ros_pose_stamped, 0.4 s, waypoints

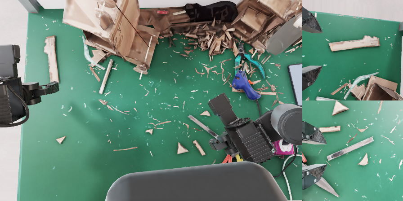R 195 -195 58, 6 4 -100, 49 -87 -1, 42. L 359 364 118, 41 1 -91, 3 -100 0, 68. Camera 155 32 870, 20 0 -98, -1 -100 0
right_pose: {position: {x: 0.1950, y: -0.1948, z: 0.0583}, orientation: {x: -0.968, y: -0.250, z: -0.031, w: 0.011}}
right_gripper: {position: 0.0420}
left_pose: {position: {x: 0.3591, y: 0.3638, z: 0.1183}, orientation: {x: -0.978, y: -0.015, z: -0.209, w: 0.001}}
left_gripper: {position: 0.0683}

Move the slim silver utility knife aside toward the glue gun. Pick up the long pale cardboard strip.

right_pose: {position: {x: 0.2116, y: -0.1818, z: 0.0593}, orientation: {x: -0.951, y: -0.308, z: -0.027, w: 0.010}}
right_gripper: {position: 0.0413}
left_pose: {position: {x: 0.3752, y: 0.3699, z: 0.1000}, orientation: {x: -0.986, y: -0.037, z: -0.165, w: 0.008}}
left_gripper: {position: 0.0616}
